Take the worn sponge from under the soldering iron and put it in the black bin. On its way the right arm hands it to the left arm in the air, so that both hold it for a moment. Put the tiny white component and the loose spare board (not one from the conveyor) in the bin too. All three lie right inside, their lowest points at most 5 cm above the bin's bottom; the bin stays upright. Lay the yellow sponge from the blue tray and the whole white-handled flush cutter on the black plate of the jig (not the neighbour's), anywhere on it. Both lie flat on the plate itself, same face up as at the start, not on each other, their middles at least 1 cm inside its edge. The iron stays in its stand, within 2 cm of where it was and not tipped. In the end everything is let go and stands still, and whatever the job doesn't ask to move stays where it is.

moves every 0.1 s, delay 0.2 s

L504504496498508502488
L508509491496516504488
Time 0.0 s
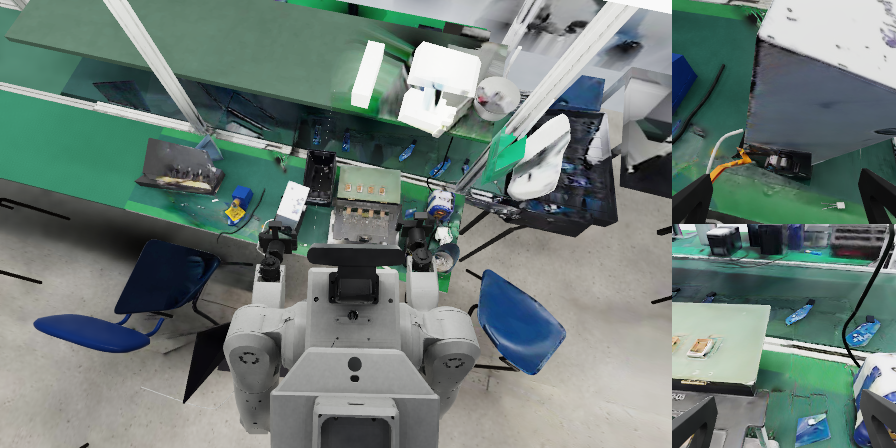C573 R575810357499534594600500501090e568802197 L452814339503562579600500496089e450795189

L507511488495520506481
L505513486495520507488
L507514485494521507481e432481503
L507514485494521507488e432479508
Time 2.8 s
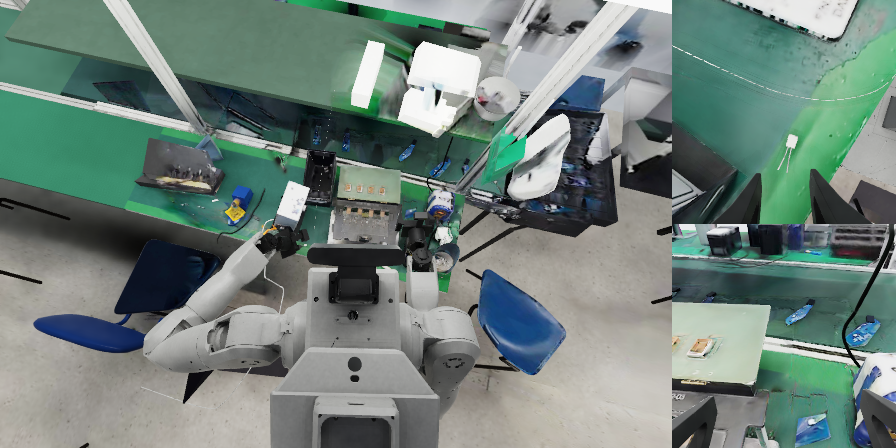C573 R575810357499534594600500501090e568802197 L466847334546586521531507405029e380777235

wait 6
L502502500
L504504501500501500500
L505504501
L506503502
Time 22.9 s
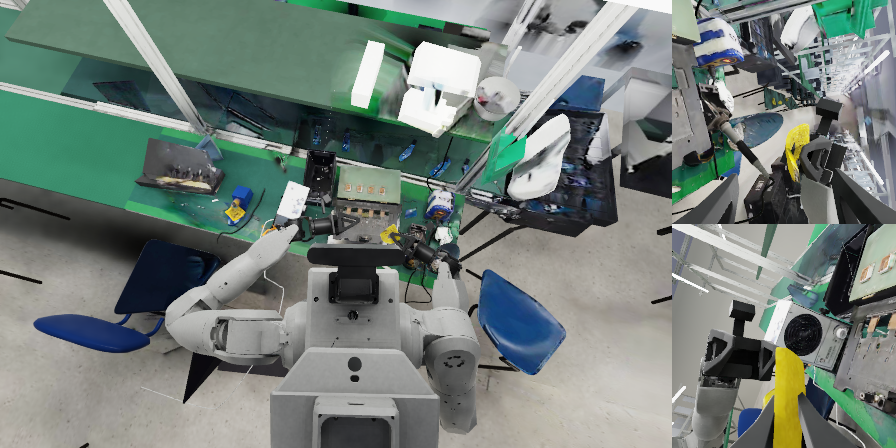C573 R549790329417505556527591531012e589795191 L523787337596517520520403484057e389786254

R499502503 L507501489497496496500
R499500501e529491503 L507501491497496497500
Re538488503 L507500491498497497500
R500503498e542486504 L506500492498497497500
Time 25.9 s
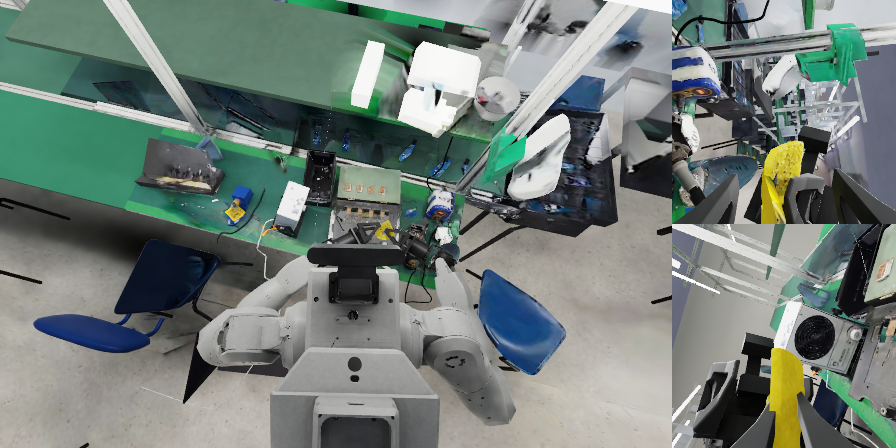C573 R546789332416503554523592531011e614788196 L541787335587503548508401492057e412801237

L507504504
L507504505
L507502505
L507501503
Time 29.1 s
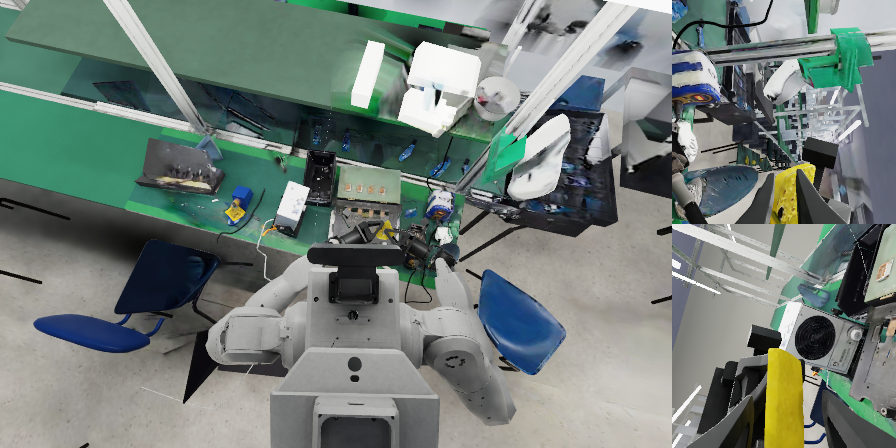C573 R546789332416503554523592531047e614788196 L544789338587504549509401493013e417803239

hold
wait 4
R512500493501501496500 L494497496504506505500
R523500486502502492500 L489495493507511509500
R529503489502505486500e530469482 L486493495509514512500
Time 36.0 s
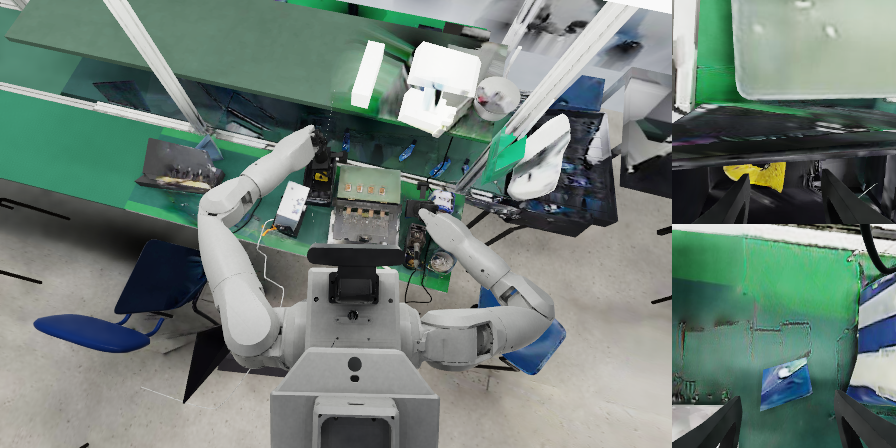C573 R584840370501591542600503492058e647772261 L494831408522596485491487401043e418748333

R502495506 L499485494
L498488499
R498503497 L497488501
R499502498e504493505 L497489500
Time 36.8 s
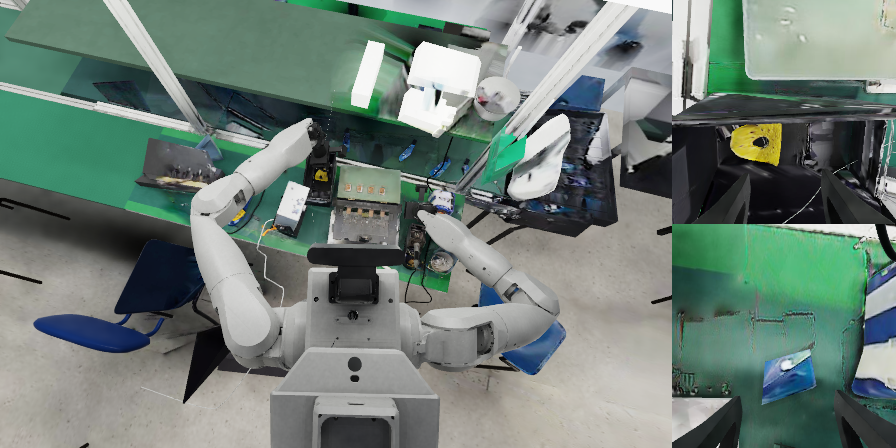C573 R584840369501591542600503492058e649769263 L493821407522597485491487401043e414745333

R499503497 L499490500
R499502498 L498493500
Re503495504 L498496501
Re503495504 L498499501
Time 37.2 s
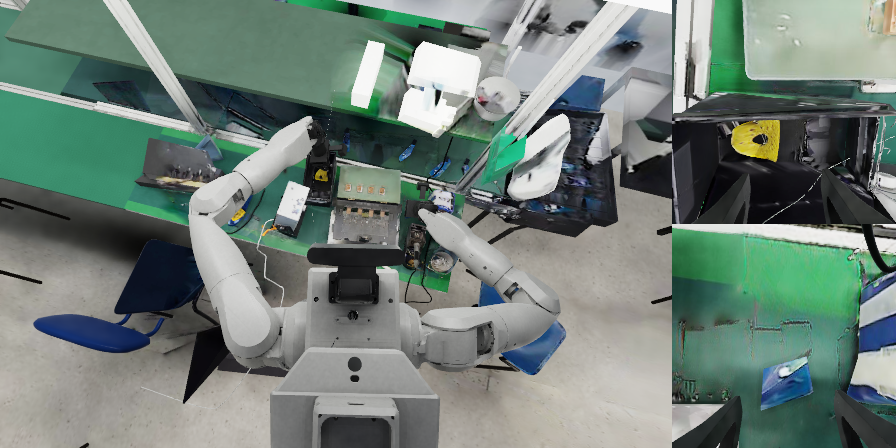C573 R584839370501591542600502492058e649769264 L493818407522597485491487401043e413743333

R501498502
R501498502
hold
hold
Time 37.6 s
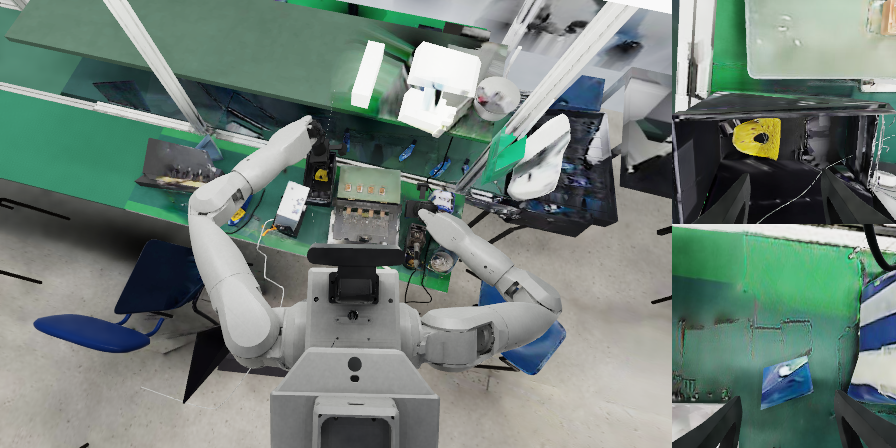C573 R584839370501591542600503492058e650768264 L493818407522597485491487401043e413743333

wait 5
R500503500
R499507500
R499507500
R500507500
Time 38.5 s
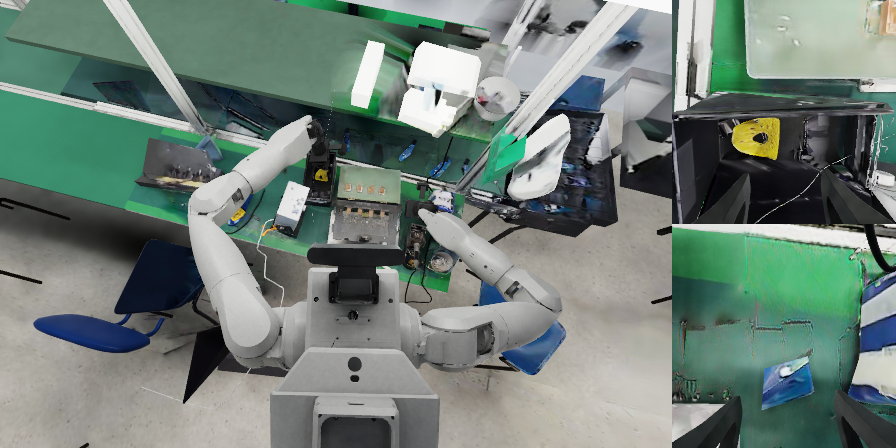C573 R584840370501591542600503492058e650767265 L493818407522596485491487401043e413743333

R499508500499499500500
R498508500
R498508500
R498507501e499500505
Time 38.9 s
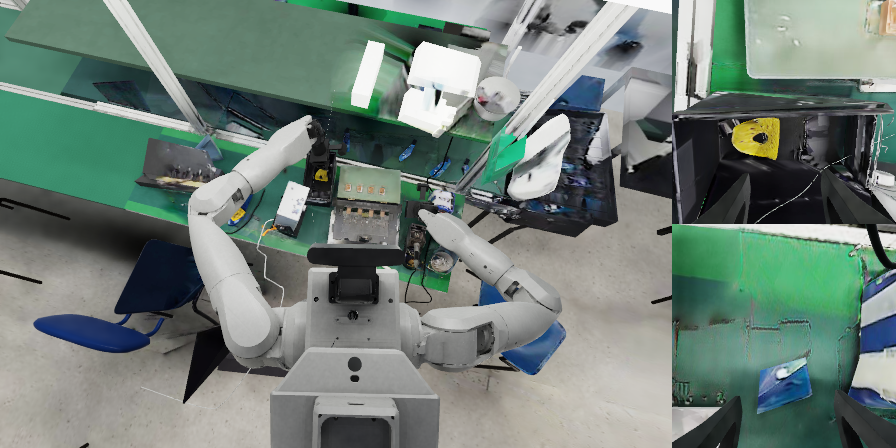C573 R585842370501591542600503492058e649768265 L493818407522596485491487401043e413743333

R498507501e499499505
R499506502
R500505504
R500505503
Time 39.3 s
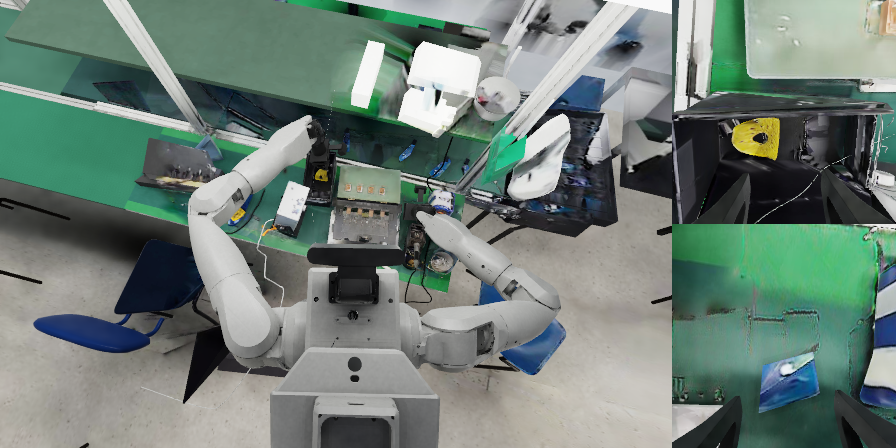C573 R583845369500591541600503493058e649768265 L493818407522596485491487401043e413743333

R498506502499500500500
R497507501
R497507501
R497507500
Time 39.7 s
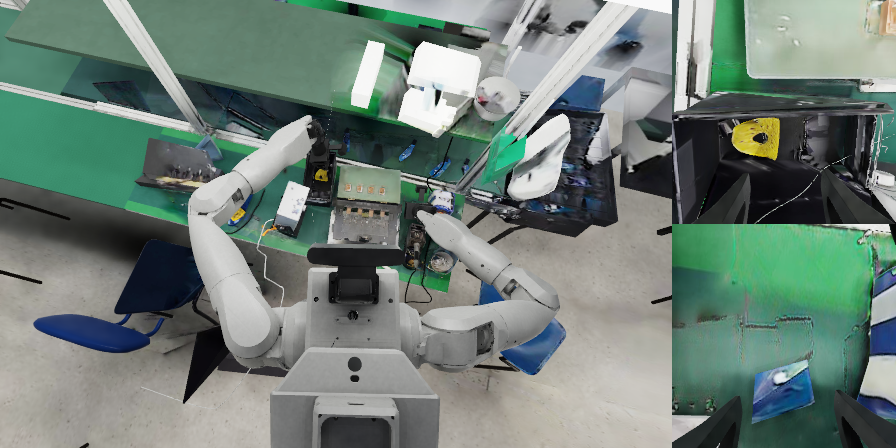C573 R585847370501591541600502492058e649768266 L493818407522596485491487401043e413743333

R498508501
R498508500
R497508500e498500504
R497508500e498500505
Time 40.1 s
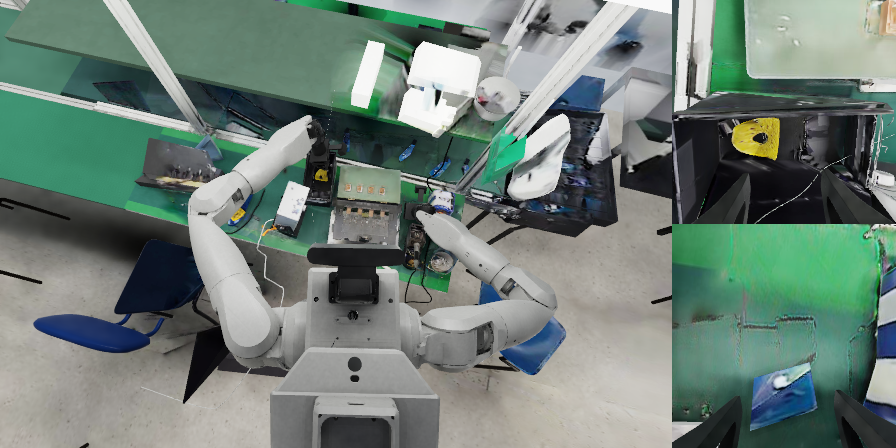C573 R585849371501591541600502492058e648769266 L493818407522596485491487401043e413743333

R499505502
R501504503
R499506502
R498506502
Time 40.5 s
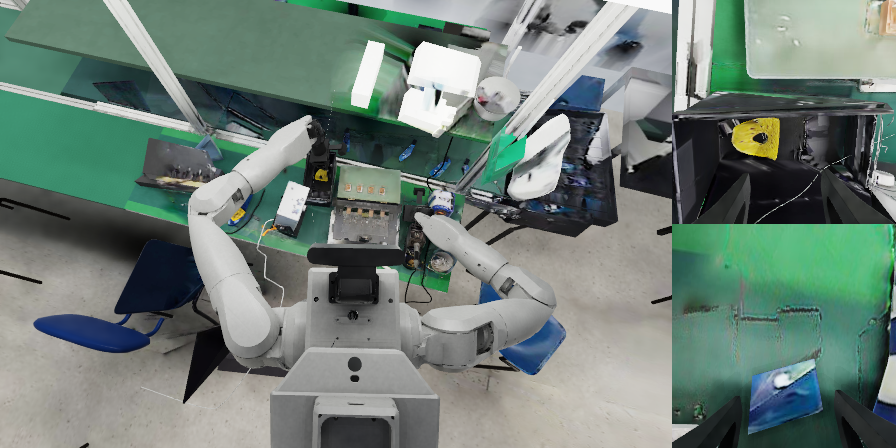C573 R584853370501592540600502493058e647769267 L493818407522596485491487401043e413743333

R497507501
R497508500
R497506500
R498505500
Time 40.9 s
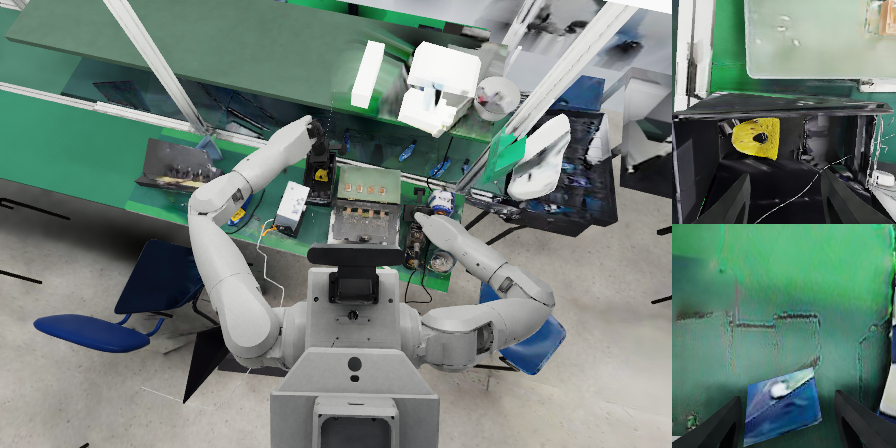C573 R584854371501591540600502492058e647770267 L493818407522596485491487401043e413743333

R498506500
R498507500
R497507499
R500500500
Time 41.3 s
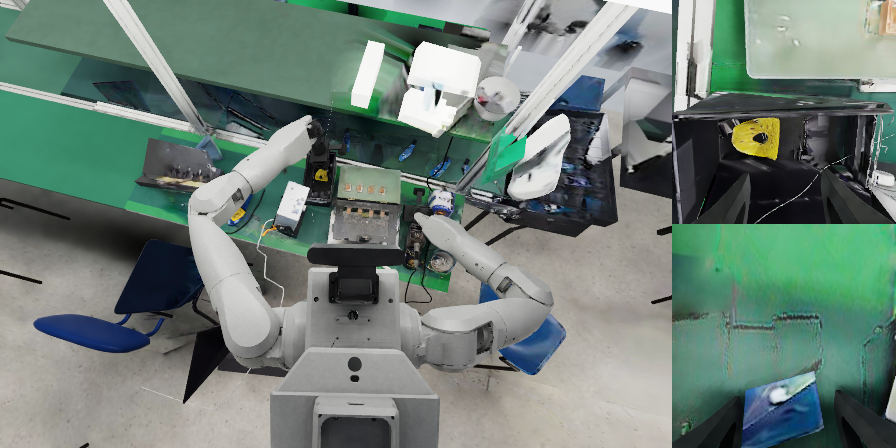C573 R584856371501591541600502492058e646771267 L493818407522596485491487401043e413743333

R500500500
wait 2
R499501500500500500495
R498501500500500500495
R499501500500500500492
R500501500500500500492
R500500500500500500492
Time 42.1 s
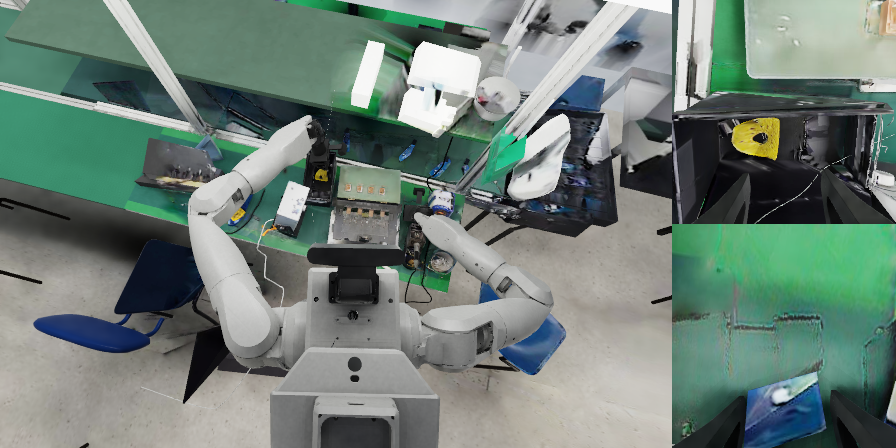C573 R584856371501591541600503493051e646771267 L493818407522596485491487401043e413743333

R500500500500500500492
R500500500500500500495
R500500500500500500495
R500496500500500500506
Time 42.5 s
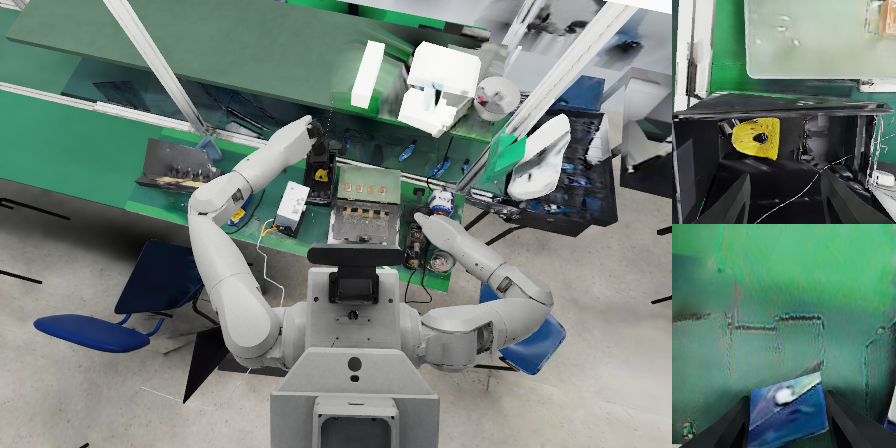C573 R584856371500591541600503493047e646771267 L493818407522596485491487401043e413743333

R500491500
R500484500
R500478500
R501484500
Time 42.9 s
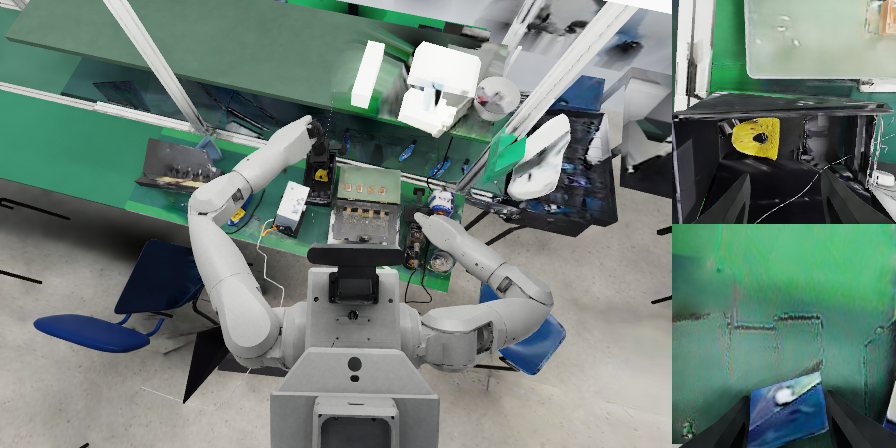C573 R584855371501591541600503492047e646771267 L493818407522596485491487401043e413743333

R503494500
R501498500
hold
hold
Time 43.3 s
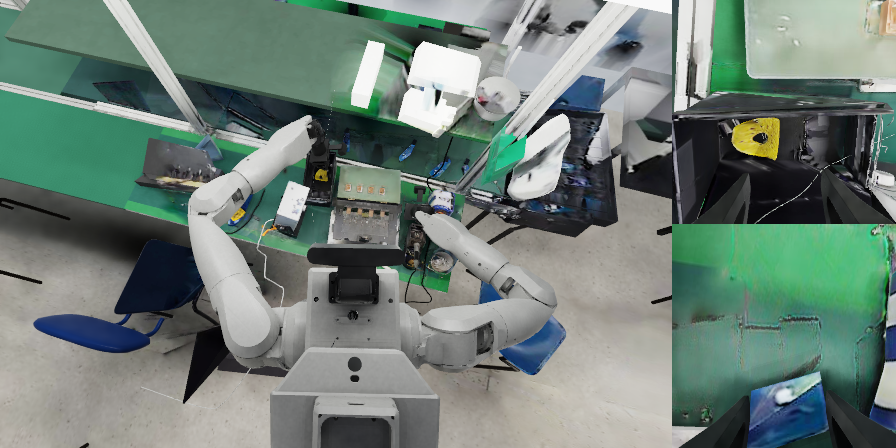C573 R584851371500591541600503492047e648769267 L493818407522596485491487401043e412743333

R500486499500500500508 L492490498500499500500
R501473499 L484481497501497499500
R500463501 L476473497502496498500
R501460503502499500500 L473471499502495498500
R500461502505495499500 L471474497502495498500
R499462501508492499500 L472477495502495498500
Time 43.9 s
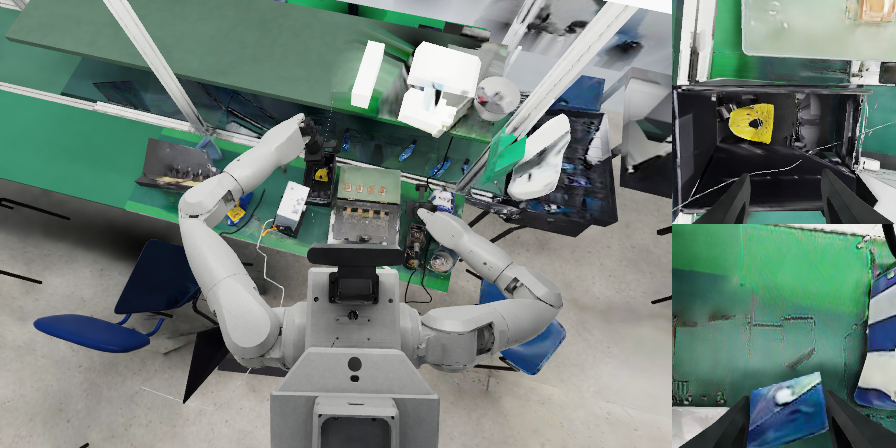C573 R584841370500592540600503492047e650765267 L487810406524596487495488401043e406740330

R500462502510490499500 L470482492502494498506
R500461502511490499500 L467485492503492498506
R493465505510487499500 L465490490503492497510
R485469506508483499500 L464496487502492497508
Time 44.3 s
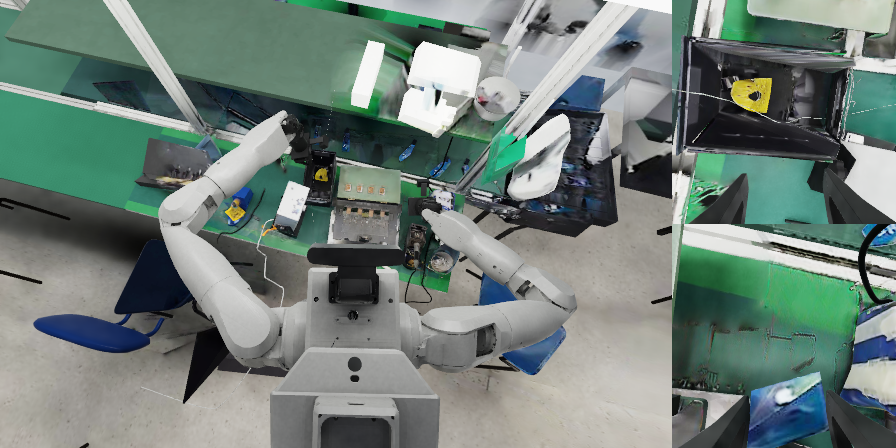C573 R583827371496587550600502504047e655758265 L476801405528596492502491400047e395737324

R475480509505482499500 L463503486502492497511
R468489509502481500500 L464505485502491497508
R463494510501481500500 L464504484502491497512
R462496512500481500500 L464502485502492497508
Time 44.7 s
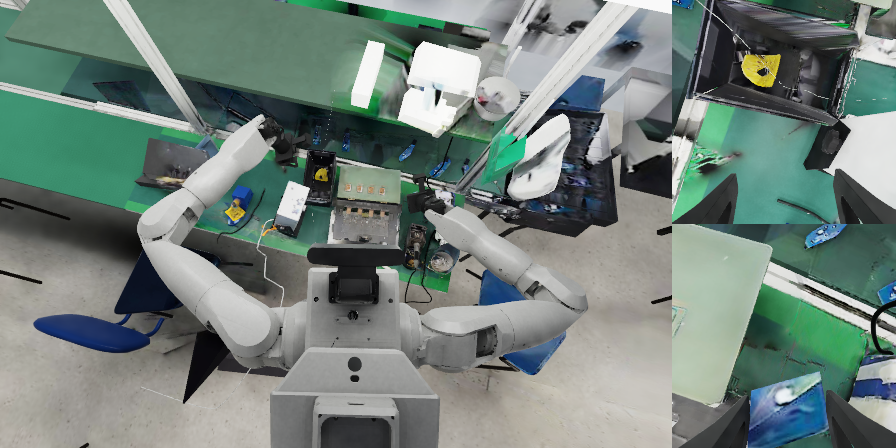C573 R576816374485582556596499527047e658753266 L463797402534594500513495401060e383735314

R463495514500482500500 L464501486502492497511
R463495514501482501500 L464502486502491497508e478502465
R463494514501482501500e488498531 L465505484502491497510e480502464
R464495513500482500500e488494534 L466510482502491497506
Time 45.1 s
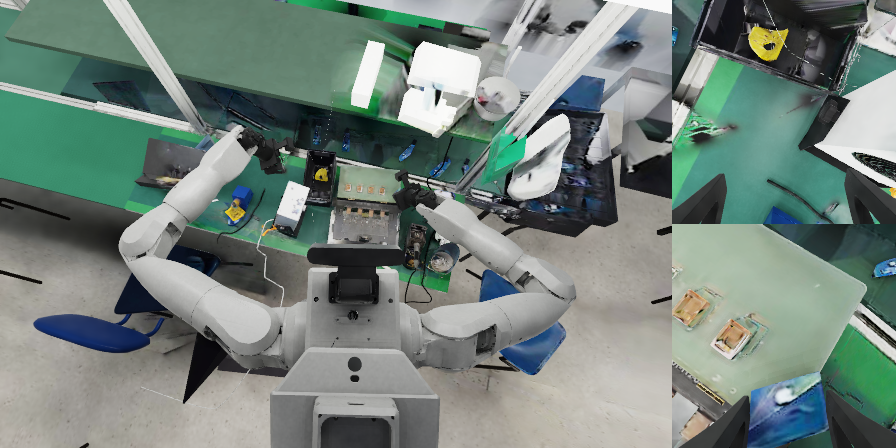C573 R562816377470582549585500552047e654756274 L450796398538592508525498403074e373735301

R462493515501481499500e485494538 L466514479501492497507
R460491519502481499500e481494540 L467513480501492497505
R458490518501482499500 L467514481502491497506
R459492516500484498500 L468513482502491498500
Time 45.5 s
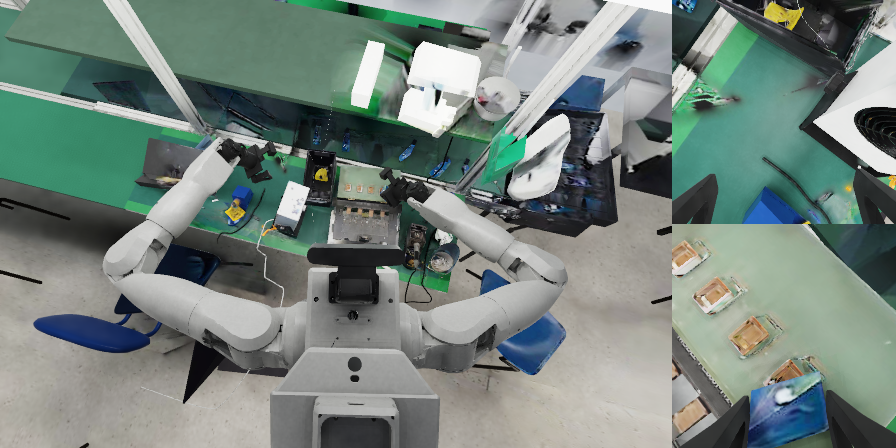C573 R549816380459583539570501572047e649756285 L437799393541590516537499407084e366734288

R460494514500486498500 L470517480501491498500
R460495512500487498500 L472518480501491498500
R461497511500488498500e475488538 L473520479501492497500
R461496511500489497500e473485539 L473521479502492498500
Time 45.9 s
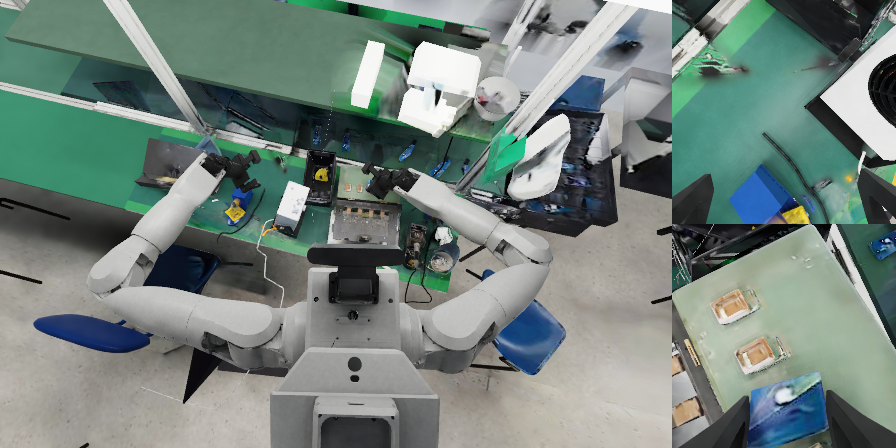C573 R534815385454584529553500585047e641754300 L425803387542588524549501413088e360731277

R460494512500490496500 L472520480502491498500
R458492514500491496500 L474521479501492498500
R457494511500491497500 L474520480501492498500
R459500507499491496500e465486534 L474521480501491498500
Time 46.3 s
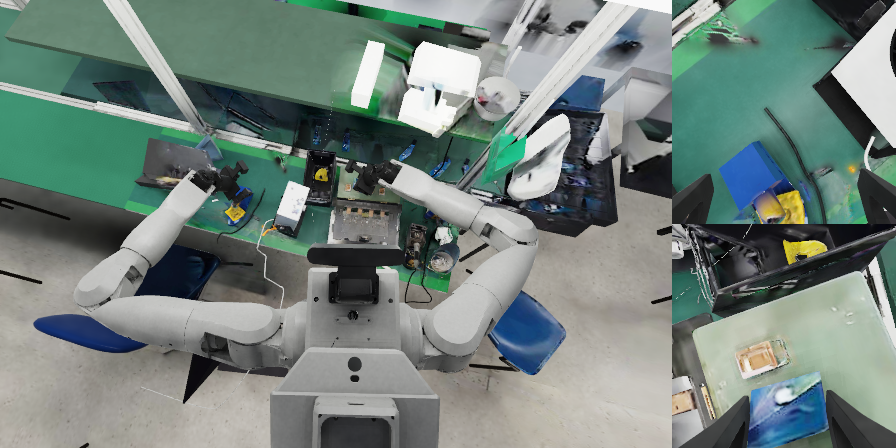C573 R521816388455587520540499592047e631751313 L414809381542585532560501420088e356727267

R460500507499492495500e463483533 L474521479501491497500
R460499507499492495500 L474521479501492497500
R457492511500492496500 L475523481501493498500
R458495510500491496500 L476526482501493499500
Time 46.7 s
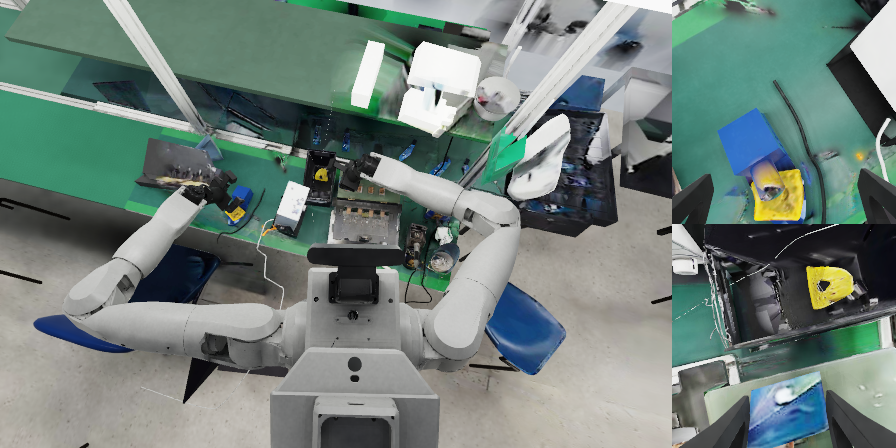C573 R507818390459591513529500596047e618747325 L405816375541582539569500427088e354723260

R459502507499492495500 L481530484500494500500
R460503507499492495500 L486533485500496501500
R464511505499492495500 L492535489
R467519504499493495500 L496537491500499501500
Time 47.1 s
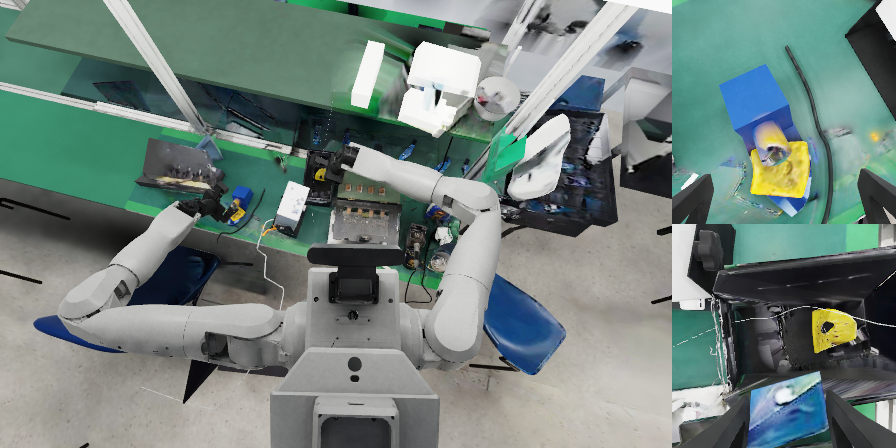C573 R493817395464593507519500598047e603743335 L396826369538581544575501434088e354722257

R478526504500495496500e466515503 L501537493
R486532502500497497500e474523496 L505536493499501501500
R491536498499498498500 L504522495
R499545494498499497500 L502509499
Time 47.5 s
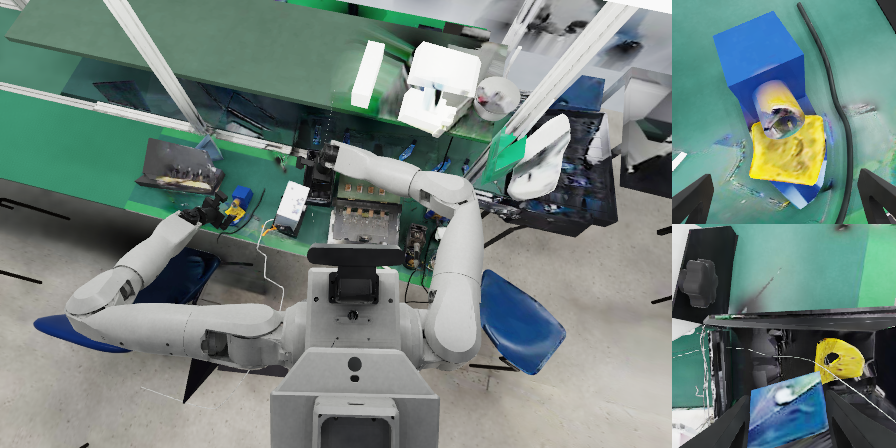C573 R482824398470595505511498599047e588743339 L392839366535582545577502436088e354726258

R499527495 L502502500
R496519498500499499500e490520492 L502500501
R496520499e488522491
R494522498500499499500
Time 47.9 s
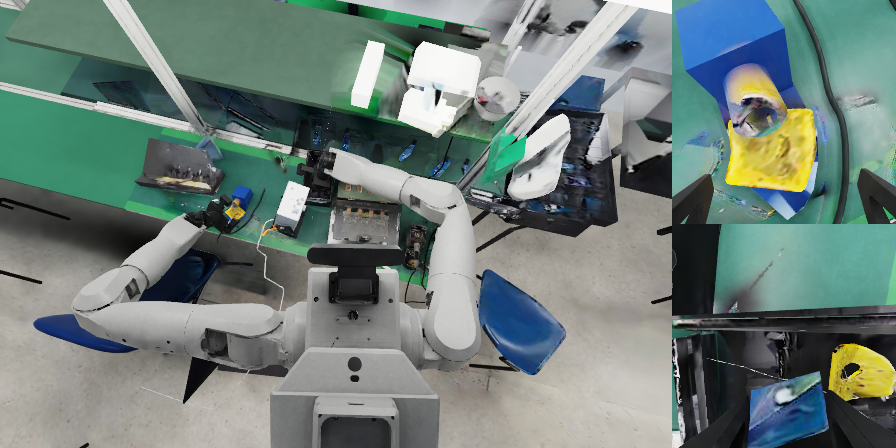C573 R483838397473596502510500599047e582751337 L394844364536583543576501435088e355729259

R498519497
R499516496
R498512498e493514493
R499512498499500499500e493515492
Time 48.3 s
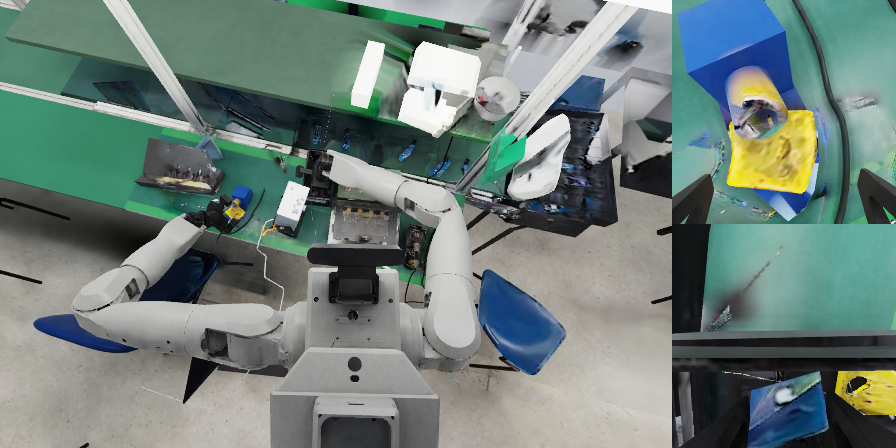C573 R482843397474596503509500600047e579755335 L394844364536583544576501435088e355729259

R499514495
R500514495499499498500
R499511497
R499511499
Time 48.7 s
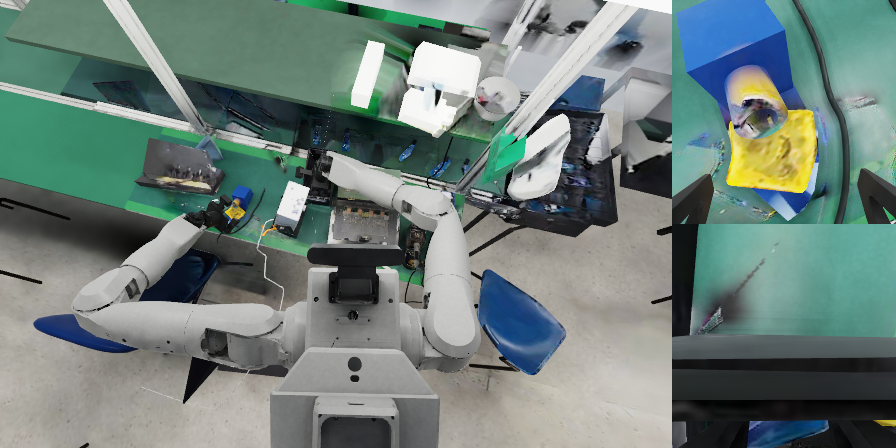C573 R481846398474597503509500600047e577759334 L394844364536583544576501435088e355729259

R500509499e495511494
R500507498500500499514e497510494
R500506496499500500514
R501504497500500499508
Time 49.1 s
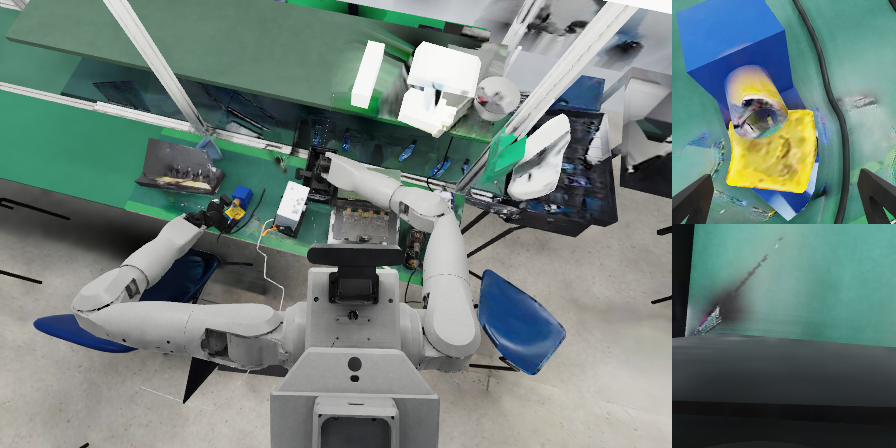C573 R481848398475597502508500600050e575760333 L394844364536583544576502435088e355729259

hold
hold
hold
hold
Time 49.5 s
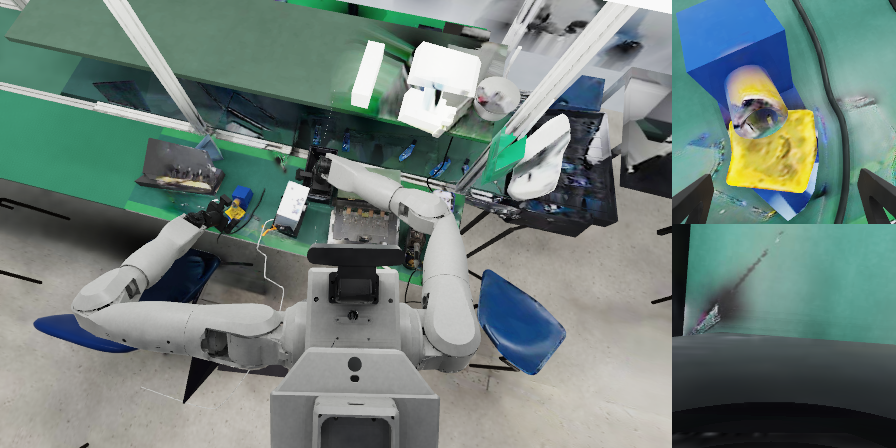C573 R482850398476597502508500600060e575762332 L394844364536583544576502435088e355729259

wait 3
R500490499 L502505508
R500479499 L505511514
R499470499 L504514516
R502465504 L510515512
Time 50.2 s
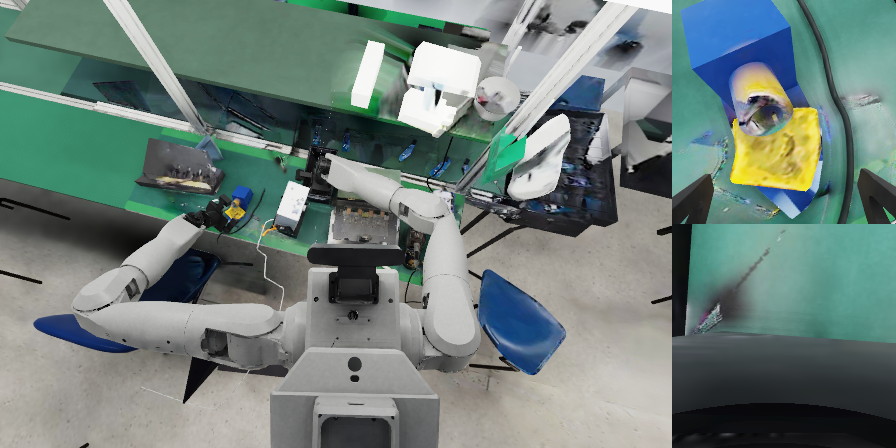C573 R481849395476597502508500600060e576761333 L392845366534583544577503436088e356731260

R504463507 L507513508
R504465504 L502512504
R503467501 L500507501
R502467500 L500503500
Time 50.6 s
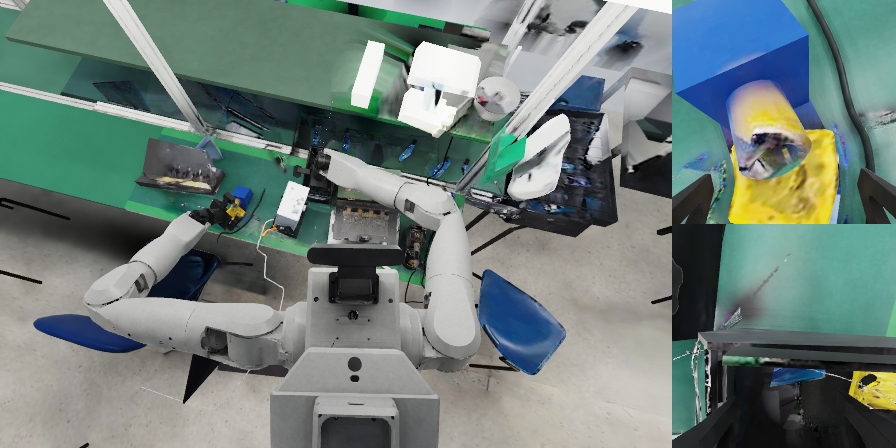C573 R481837396477597503508499600060e579757335 L395850369535583544576502435088e358735263

R502467501 L501500501500500500495
R502465503 L501500501500500500495
R502467503 L501500501500500500492
R502468502 L501500500500500500492
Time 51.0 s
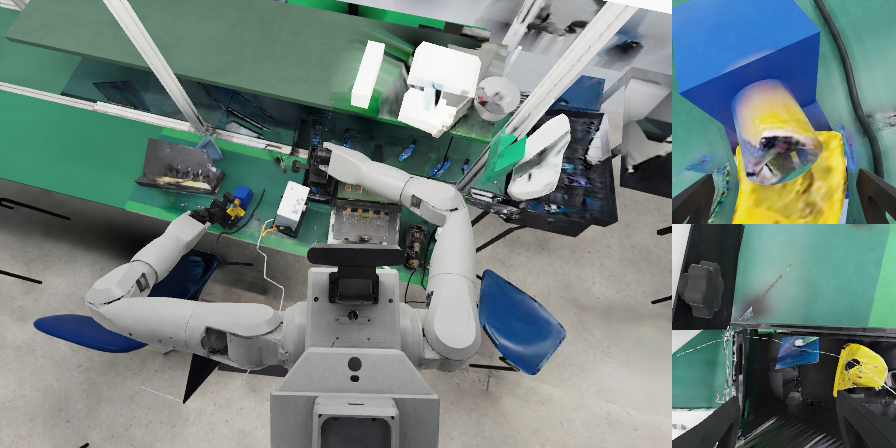C573 R481825396477597502508500600060e583751337 L395851370535583545576503436085e358736263

R502481501 L501500500500500500492
R501492501 L501501500500500500492
R502499501 L500501500500500500492
R502500500 L500500500500500500492
